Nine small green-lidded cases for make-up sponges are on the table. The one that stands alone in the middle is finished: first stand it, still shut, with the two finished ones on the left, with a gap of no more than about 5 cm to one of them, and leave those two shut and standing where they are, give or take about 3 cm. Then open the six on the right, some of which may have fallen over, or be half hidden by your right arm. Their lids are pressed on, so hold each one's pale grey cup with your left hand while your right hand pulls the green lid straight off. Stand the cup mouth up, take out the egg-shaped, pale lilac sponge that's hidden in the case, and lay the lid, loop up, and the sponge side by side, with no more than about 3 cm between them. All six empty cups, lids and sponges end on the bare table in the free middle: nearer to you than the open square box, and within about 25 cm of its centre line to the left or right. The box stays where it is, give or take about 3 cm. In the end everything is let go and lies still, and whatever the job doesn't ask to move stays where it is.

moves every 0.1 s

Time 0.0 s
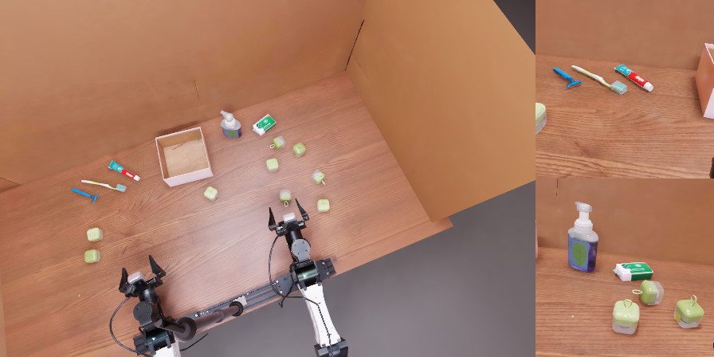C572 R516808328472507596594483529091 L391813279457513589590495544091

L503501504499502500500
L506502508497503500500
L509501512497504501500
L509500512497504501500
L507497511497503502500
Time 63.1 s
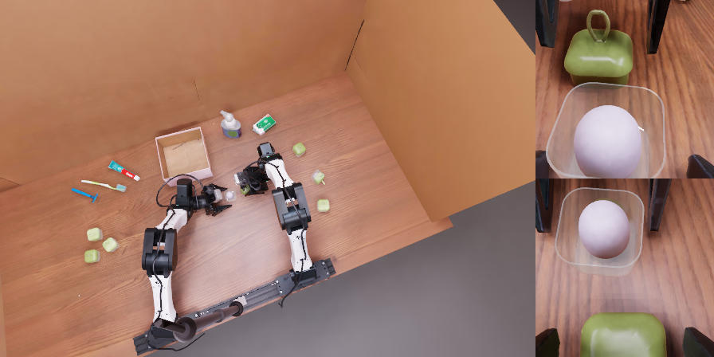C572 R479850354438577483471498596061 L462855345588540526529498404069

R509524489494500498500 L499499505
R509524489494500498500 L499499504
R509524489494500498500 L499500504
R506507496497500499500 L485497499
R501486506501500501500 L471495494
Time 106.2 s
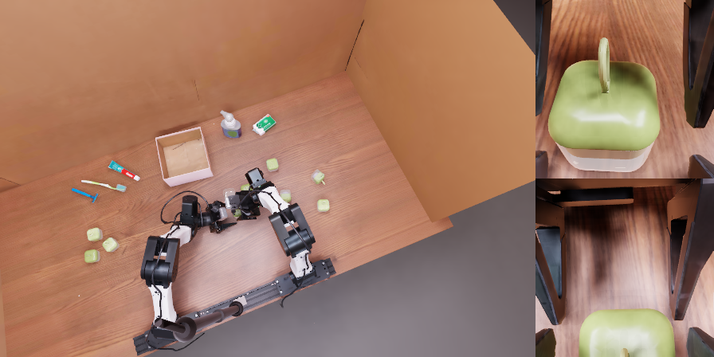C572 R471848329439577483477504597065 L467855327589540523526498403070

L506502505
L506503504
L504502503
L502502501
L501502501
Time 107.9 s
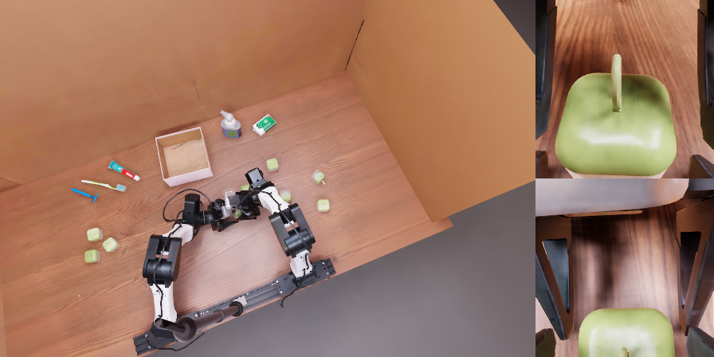C572 R471848329439577483477503597065 L469855329588541523526499403070

L503502501
L502502500
L501502499
L501502499
L501502499
L501502499
L501502499
L501502499
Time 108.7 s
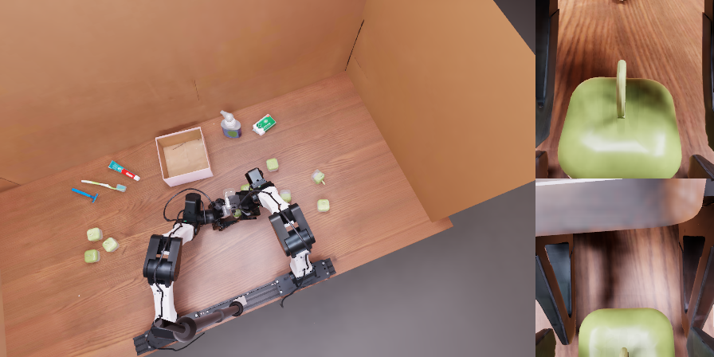C572 R471848329439577483477503597065 L470855329588541523526499403070

L501502499
L501502499
L500502499
L500502499
L500502499
R500500500500500500495 L500502499500499500462
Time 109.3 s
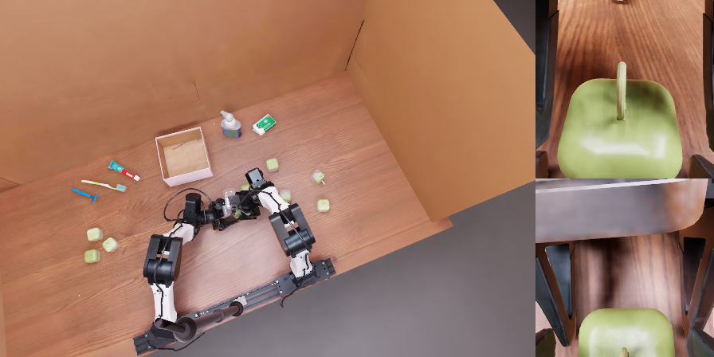C572 R471848329439577483477503597064 L470855330588541524526500403060

R500500500500500500495 L500502499500500500462
R500500500500500500494 L500502496498500500482
R500500500500500500494 L499501496499500500489
R500500500500500500494 L499501497500500500489
R500500500500500500494 L499502497499500501489
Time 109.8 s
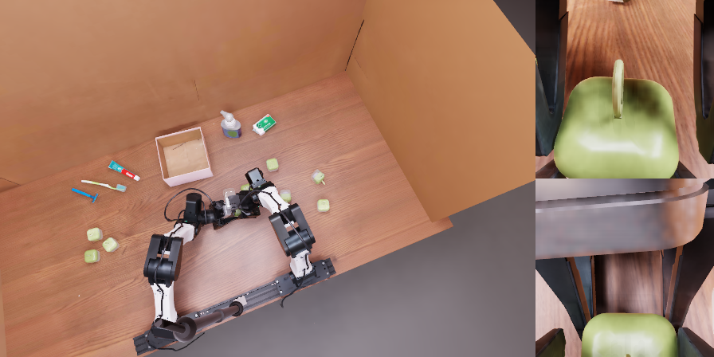C572 R471848329439578483477503597054 L470855330588540523526499403043

R500500500500500500494 L498502498
R500500500499500501494 L498501499
R500500499499500501494 L498500499
R500500499499500501494 L498500499
R500501498499500501494 L498500500
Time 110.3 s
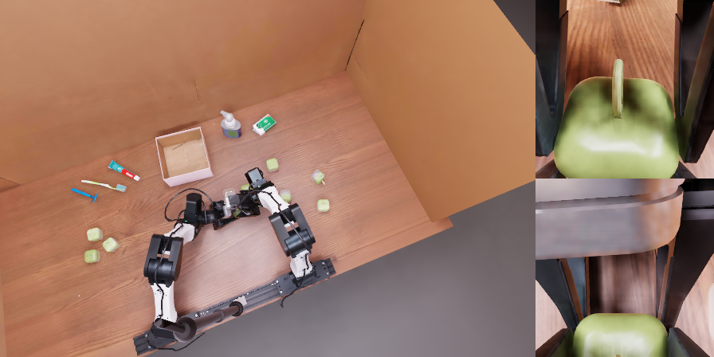C572 R471848330439578484477503597046 L471855329589540523525499403043

R500501498499500501495 L498500500
R500501498499500501495 L498500500
R495490501501499505507 L494515497496497504490
R490479503502499509500 L491529493492494507490
R490479504502499509500 L492529493492495507490
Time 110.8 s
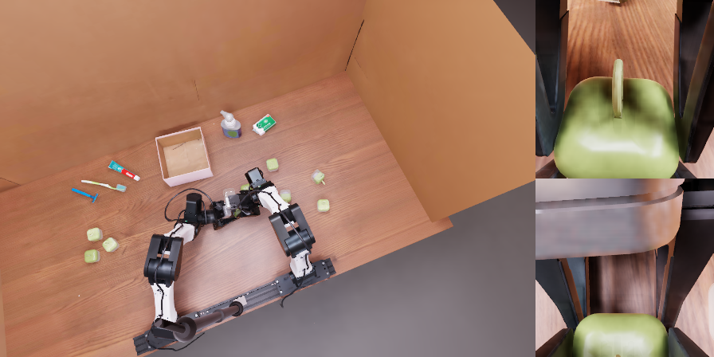C572 R471848330439578484477503597046 L471855329589540523525499403043

R485468506504498513500 L488543490489492510490
R480457508505497517500 L485557488485490514490
R480457508505497517500 L485556488486490514490
R480450510506497521500 L482564487484488516490
R480446514507496523500 L479574485481487518490
R482459512506496519500 L480573484481487517490
R491479507503498510500 L480572484481487517490
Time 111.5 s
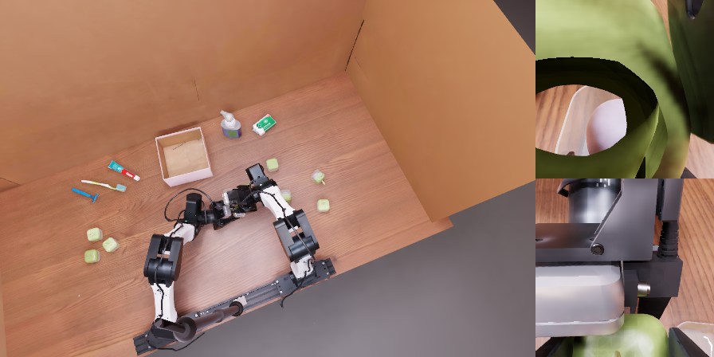C572 R466835332426566485475494597046 L470855329589540523525499403043

R497491506502499505500 L480570485482487517490
R499494507503500503500 L480569485482487517490
R500495508503500502500 L480569485482487517490
R500496508503501501500 L480570485482487517490
R500496507 L480570485482487517490
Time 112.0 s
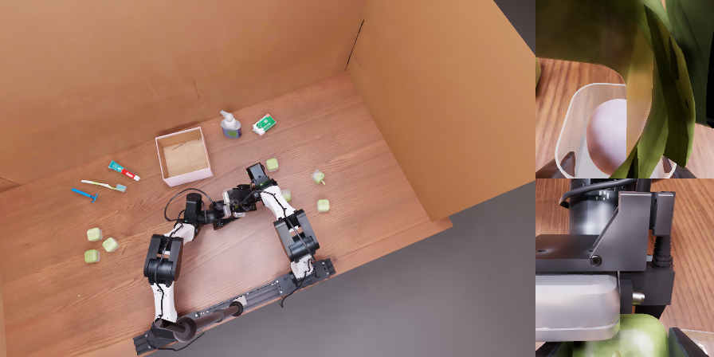C572 R465834332424563485475493596046 L470855329589540523525499403043

R500497505 L480570485482487517490
R500498503 L480569485482487517490
L480569485482487517490
L480570485482487517490
L480570485482487517490
L480569485482487517490
R500500500 L500500500500500500490
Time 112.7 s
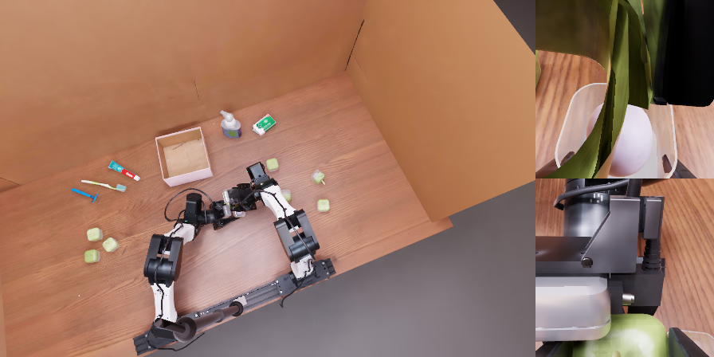C572 R465833333424563486475491596046 L470855329589540523525499403043

hold
L499507497
L499508496497499501490
L499508496497499501490
R509504499498500496500 L491507494497499501490
R518506499497501492500 L484505491497499501490
R524508501497501490500 L482506488497499501490
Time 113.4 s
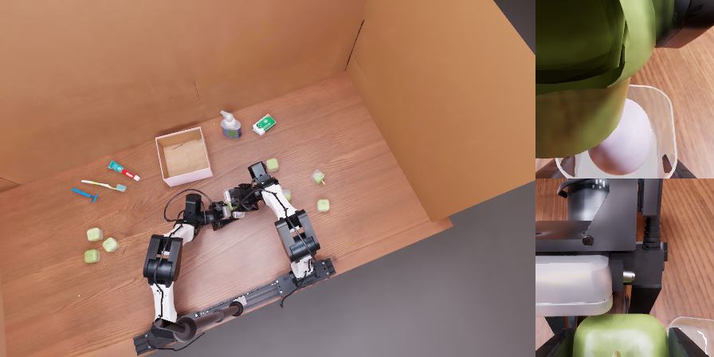C572 R468834333427566485476496597046 L469855328589541522524500403043

R523508503498501490500 L481507490
R520507503499500491500 L482507494
R513507502500499494500 L485507496498498501490
R511508502500499494500 L487507498498497502490
R511508500499499495500 L489507499498497502490
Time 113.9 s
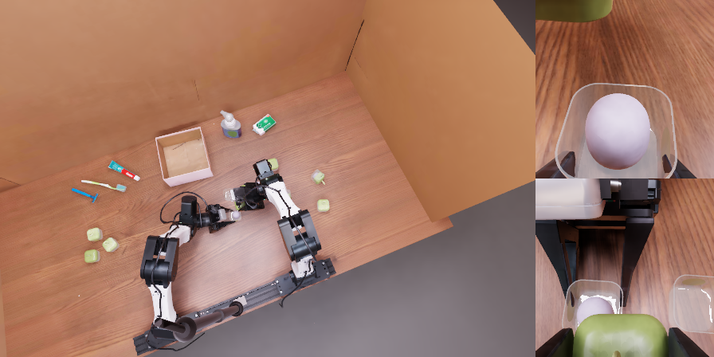C572 R475834334433572485477499597046 L467855326590539520522500403043

R512508500498500494500 L490507500497496502490
R512508500498500495500 L490507500497496502490
R511508500497500495500 L490507500497496502490
R511509499497500495500 L490507501497496502490
R508509499498499496500 L491507501497496502490
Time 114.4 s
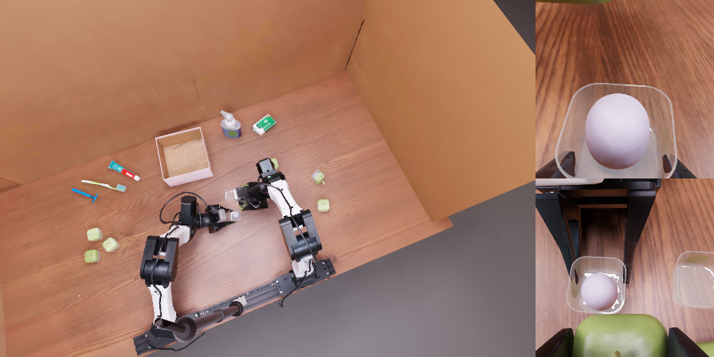C572 R478835334436576485477501597046 L466855326590539520522500403043

R505509499498499497500 L491507501497496502490
R504508498497499498500 L491507501497496502490
R503507498497500498500 L491507501497496502490
R503508498497500498500 L491507501497496502490
R502508498497500498500 L491507501497496502490
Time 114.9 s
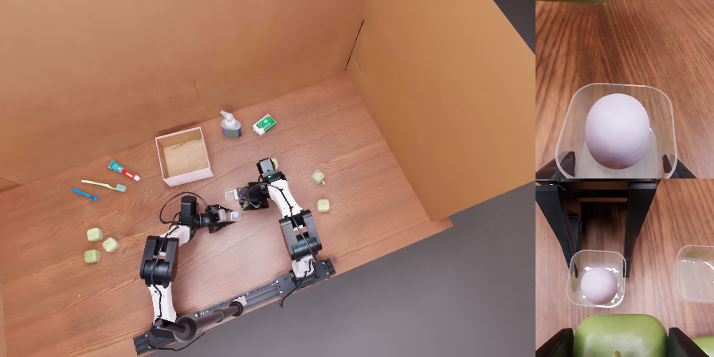C572 R479835334438577485477501597046 L466855326590539520522500403043

R502507498497500499500 L491507501497496502490
R501506498 L491507501497496502490
R501504499 L491507501497496502490
R500502499 L491507501497496502490
L491507501497496502490
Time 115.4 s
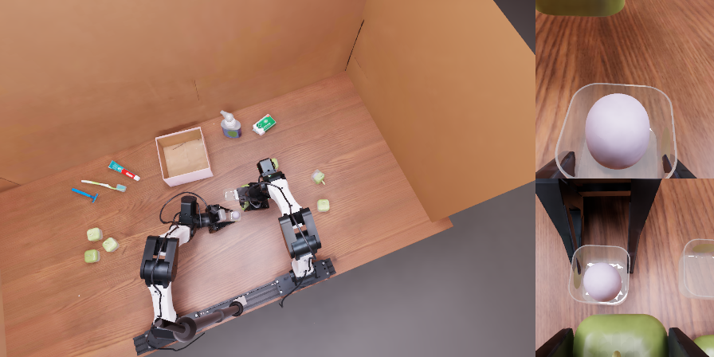C572 R480837334438577483477503597046 L466855326590539520522500403043

L491507501497496502490
L491507501497496502490
L491507501497496502490
R501506493 L495507498497498502490
R502513486 L499507496497499501490
R503524484 L499507496497499501490
R503531484 L499507496497499501490
R501530488 L499507496497499501490
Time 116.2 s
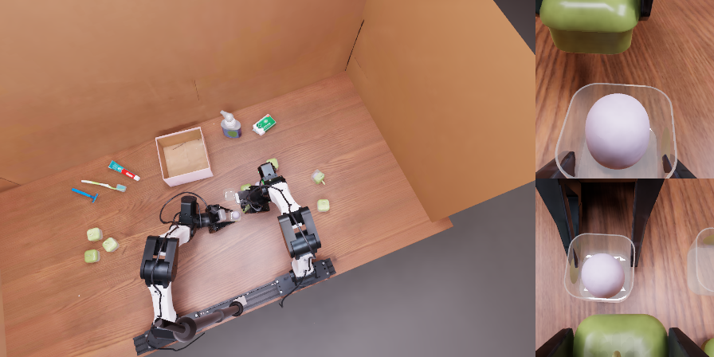C572 R480843333438577485477500597046 L466855326590539520522500403043

R502532487496499499500 L498507497497499501490
R502527487496499498500 L498507497497499501490
R502523489497499499500 L498507497497499501490
R502517490 L499507496497499501490
R502514489 L499507497497499501490
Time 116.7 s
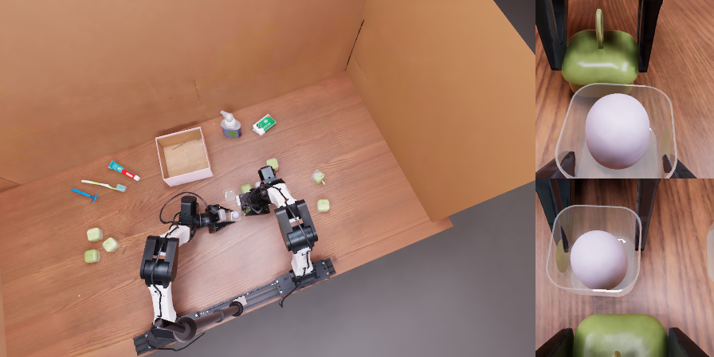C572 R480851332438577484477502597046 L466855326590539520522500403043

R501510489497500499517 L498508496497499501527
R501508489498500499517 L498507497497499501527
R502507490498500499510 L498508499498498502517
R502507489 L497508504499497504500
R502506490 L496508504499497504500
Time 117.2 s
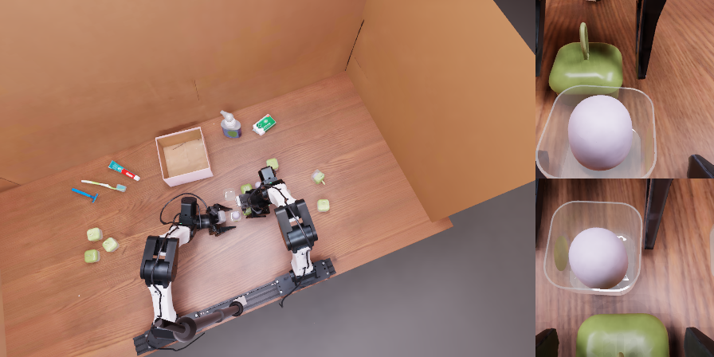C572 R480852332438577484477502597062 L467855324591537518520498402069

R502506490 L496508505499497504500
R499491499500500500500 L485506502499496504500
R495475508503500501500 L474504500498496503500
R493469513505500502500 L471503500498496503500
R489464517507505500500 L465500496500495503500
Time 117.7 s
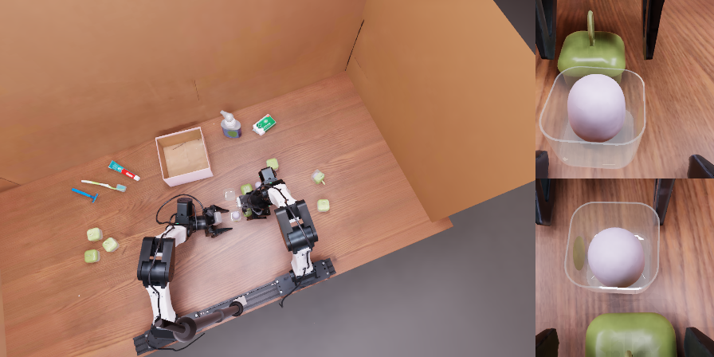C572 R481850330439577482477504597062 L462854322591537517520496402069

R488463513506510497500 L463497491501495504500
R489469506502516492495 L466495487501493504500
R490476502500521489495 L473492486503493504500
R493483498497524487494 L480490484504494504500
R496489495496526486494 L482487484504494503500
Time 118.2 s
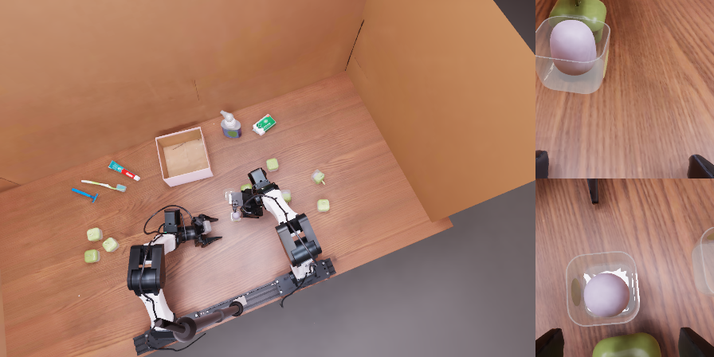C572 R476842330446584492495506600055 L452854312589541521526492404069

R499493495496527485494 L483484484505495502500
R500494495496528484494 L483481485505495502500
R498492497497528484494 L483478485506495501500
R496489500499528485494 L484475485508495500500
R492486505502528487494 L485472486509496499500
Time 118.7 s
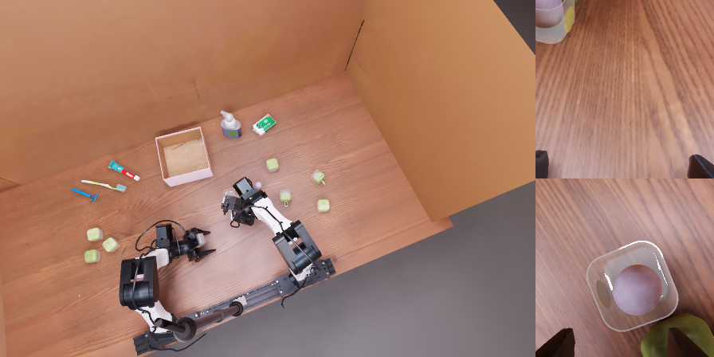C572 R475844324465594497524512596044 L446854299585546526535488407069

R489482511504526489494 L488471490510497499500
R490482512505522492494 L490470498512498498500
R490486512504522491494 L494472507513500498500
R490491509503523489494 L497475512513501497500
R491497509503519491494 L499476514513502497500
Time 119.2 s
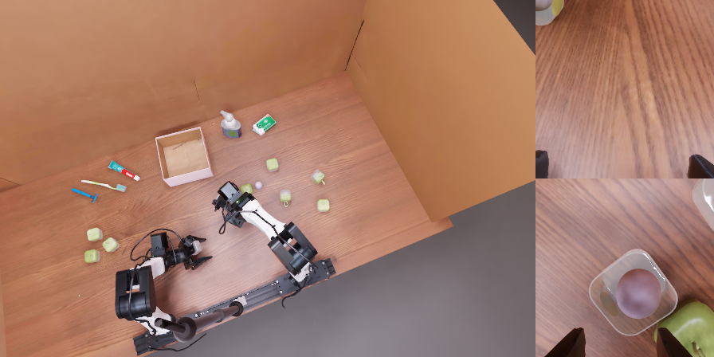C572 R471841324480598504548507587034 L443852294583548529539488409069

R493501510504515495494 L499476514512502497500
R496501510504511497494 L499476515512502497500
R495501509504507498500 L499475515512501497500
R493501508504505499500 L500478514511501497500
R493502507504504499500 L500483511508501497500
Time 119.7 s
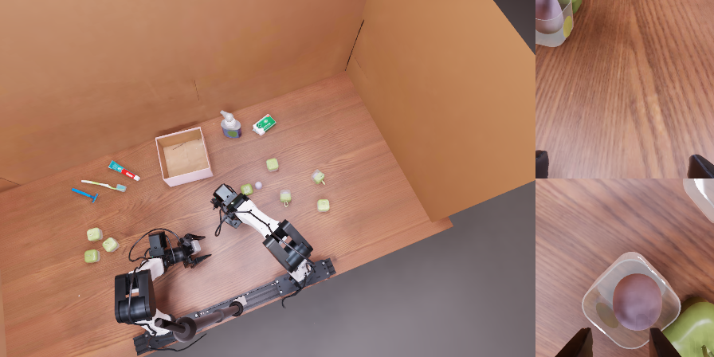C572 R471844324485599506557504582027 L443848296583545531538494408069

R494500507503503499500 L500490507504501497500
R495498506503502499500 L500493506503501499500
R495496507503502500500 L500496505
R495494507504501500500 L500499502
R495494507503501500500
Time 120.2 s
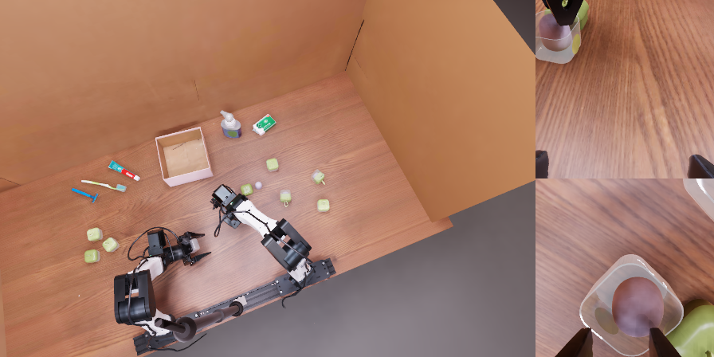C572 R471845324486599506559503581027 L443846298585542532537497407069

R495494507503501500500
R495494506503501501500
R497496504
R498498502
R498498502
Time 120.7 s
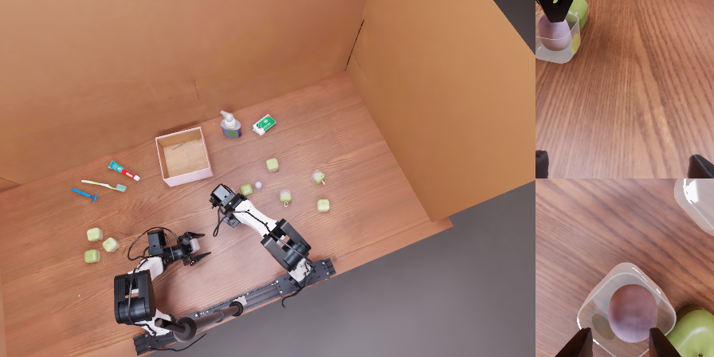C572 R470844325486599508560501580027 L443846297585542532537497407069

R498498501
R499499501
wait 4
R501501502
R502503504
R502503503
R502503501
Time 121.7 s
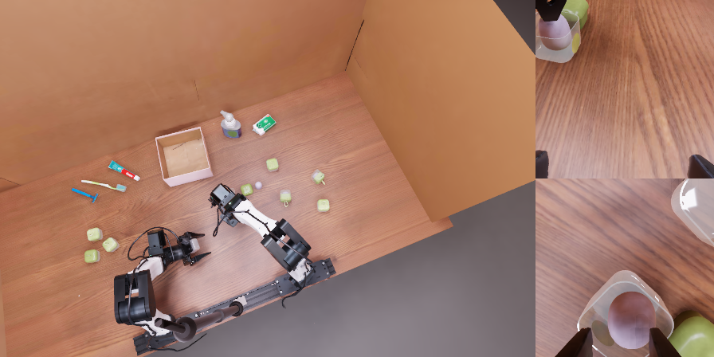C572 R469844326485598510560501580027 L443846297584543532537497407069

R502503500
R502503500
R503503501
R502503500
R502502500
R502501500
hold
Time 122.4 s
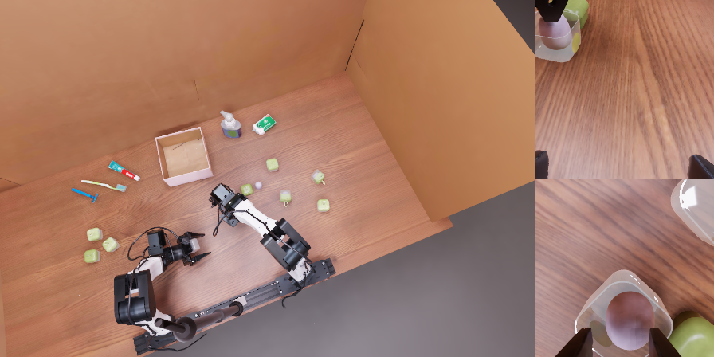C572 R470845326486599509559501580027 L443846297584543532537497407069

hold
hold
hold
R502508500499500498500
R503515500497500497500
R503519500497500496500
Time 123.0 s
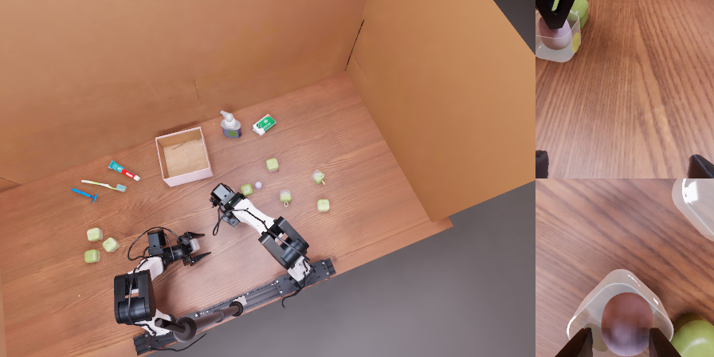C572 R470848326488599507559501580027 L443846297584543532537497407069

R501517501497500497500
R500512501
R500511499
R501508498
R502508497
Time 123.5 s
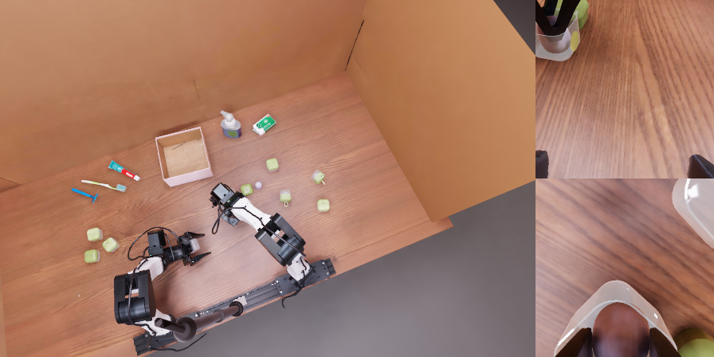C572 R470850327489599507559501580027 L443846297584543532537497407069

R503507497498500498495
R503507496498500498495
R503507497498500498495
R503507497498500498495
R502506497498500498495
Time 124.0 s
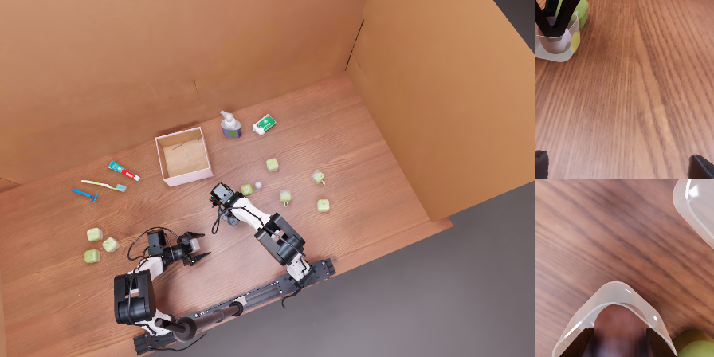C572 R470851327489599507559501580024 L443846297584543532537497407069

R502506497498500498495
R502494497500500500509
R502482497502500502500
R502468498505500505500
R500454499507500508500
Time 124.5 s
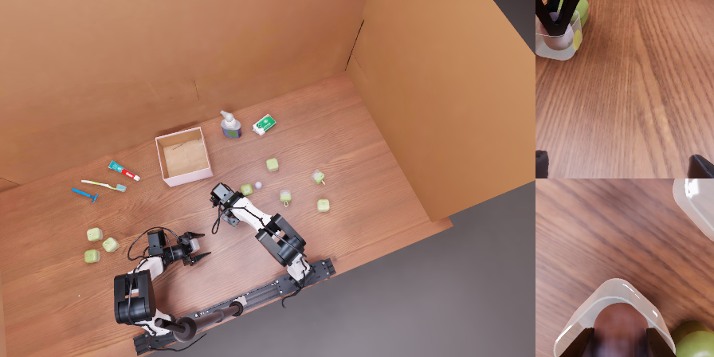C572 R471848327489599507559501580024 L443846297584543532537497407069

R502446502510500510500
R505447503511500511500
R520461507507500507500
R534476509503499502500
R530487506
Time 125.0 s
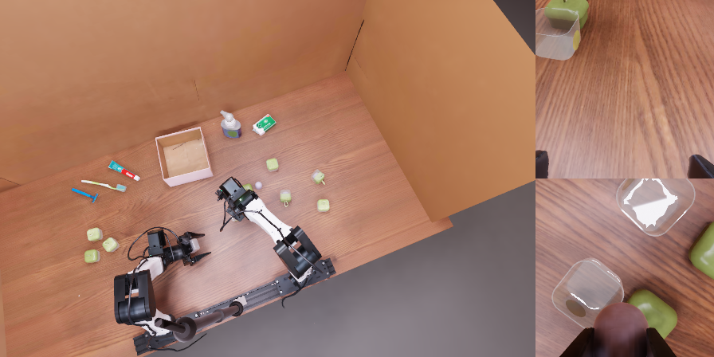C572 R477835332482597516562498579024 L443846297584543532537497407069

R529491505500497500500
R531490505500497500500
R525490503501497501500
R523493503501497501500
R522495501501496501500
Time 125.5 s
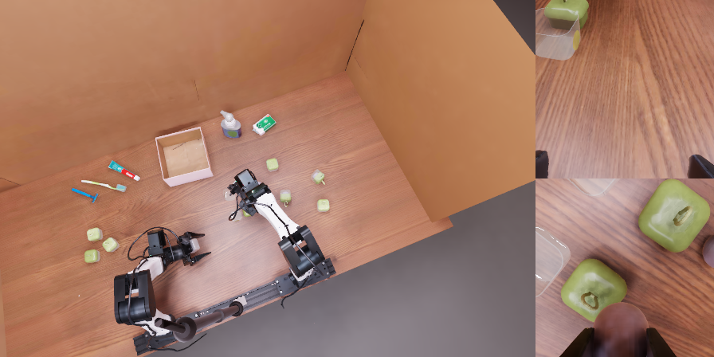C572 R488835336485598514561498579024 L443846297584543532537497407069

R524497502
R516496499501497501500
R508498497501497502500
R503501497501497502500
R503504497
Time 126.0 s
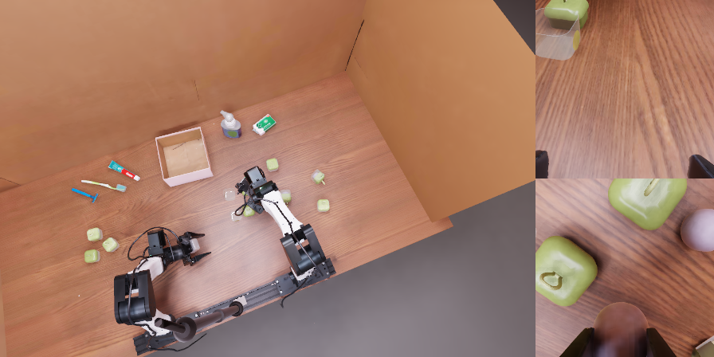C572 R494837337486598513560498580024 L443846297584543532537497407069

R503505496
R503506495500499501500
R502506495
R502507496
R503508496499500500500
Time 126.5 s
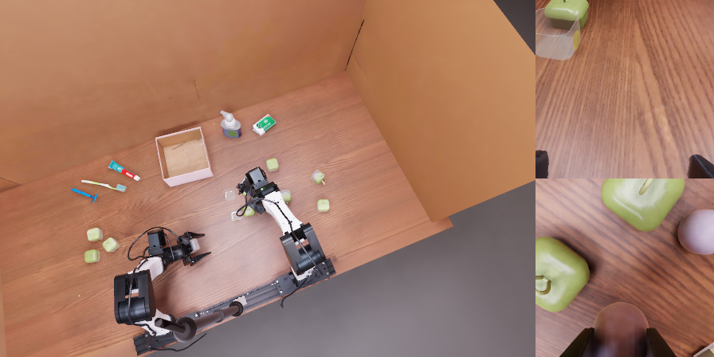C572 R495840338486598514559497580024 L443846297584543532537497407069

R503506495
R502503495
R502501495
R502501496
R501500496
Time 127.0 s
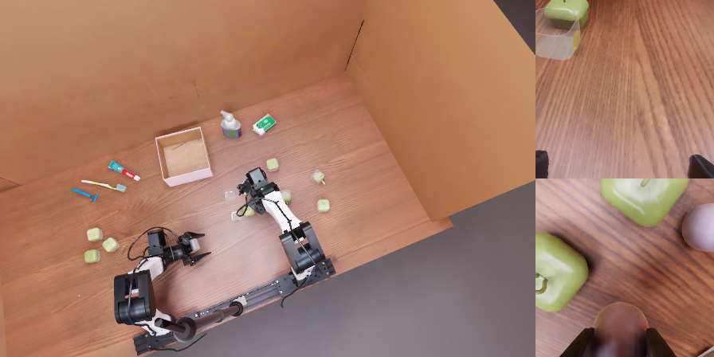C572 R495841338486598513559497580024 L443846297584543532537497407069

R501500496
R501499496
R500497498
R499496500
R499495501
R499495501
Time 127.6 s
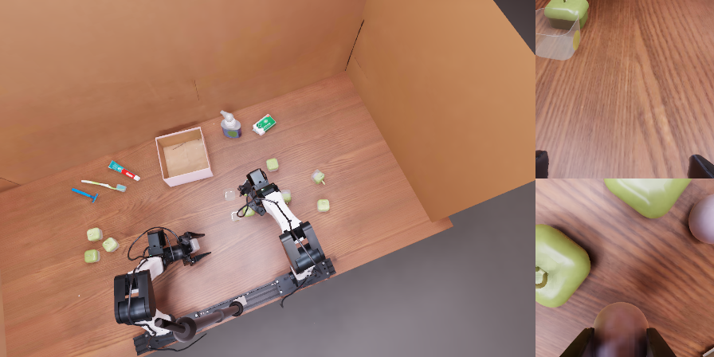C572 R496842336487598512559498580024 L443846297584543532537497407069

R499496500
R499497500
hold
hold
hold
R498511498497500499500
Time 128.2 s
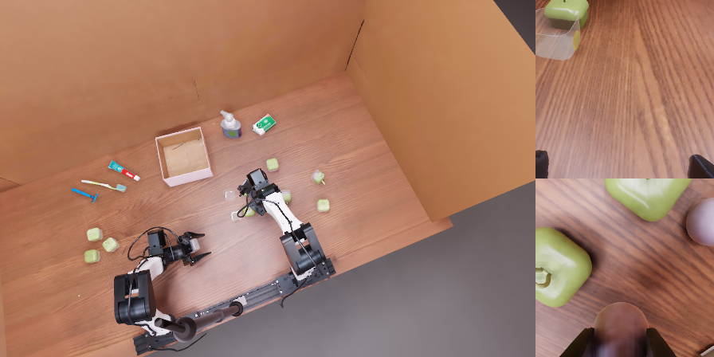C572 R495841337486598513559498580024 L443846297584543532537497407069

R496521496494500497500
R496528495493500496500
R498533495491500495500
R498527496493500496500
R498522496495500497500
